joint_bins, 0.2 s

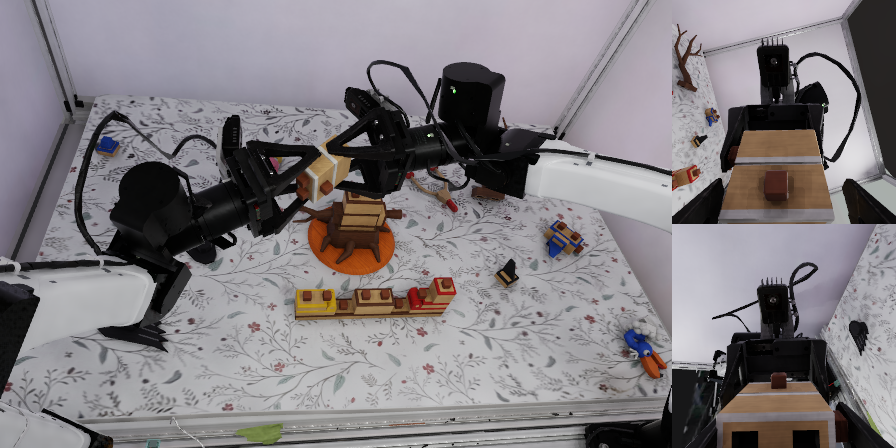R joints 47 121 101 5 -55 66, 306 103 287, -18 97 -14, 22 -10 -97, 74. L joints -26 81 29 65 40 -88, 287 139 288, 39 -90 19, -26 9 96, 85. Camera -122 206 699, 62 -18 -77, -10 -98 15

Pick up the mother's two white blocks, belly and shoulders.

128 128 128 128 128 128 165 136 125 143 96 126 130 228
